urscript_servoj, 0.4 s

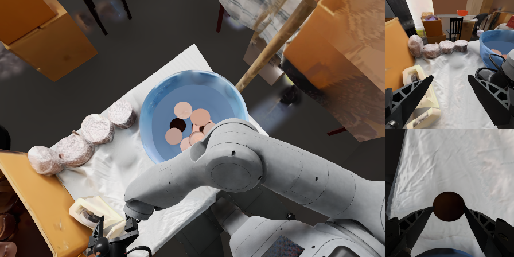R joints -172 116 131 -69 73 36 39, 305 146 21, -6 -7 -100, 91 42 -8, 71. L joints 119 -82 -125 -134 7 48 -55, 354 296 168, 77 -24 -59, -29 -96 1, 82. Camera 268 23 831, 20 -17 -97, -65 -76 0
servoj([-3.0083, 2.0200, 2.2801, -1.1966, 1.2662, 0.6338, 0.6775]) # right
rq_move(35) # right
servoj([2.0685, -1.4343, -2.1849, -2.3382, 0.1193, 0.8432, -0.9656]) # left
rq_move(0) # left

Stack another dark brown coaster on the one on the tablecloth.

servoj([-3.0086, 2.0209, 2.2792, -1.1942, 1.2606, 0.6296, 0.6838]) # right
rq_move(0) # right
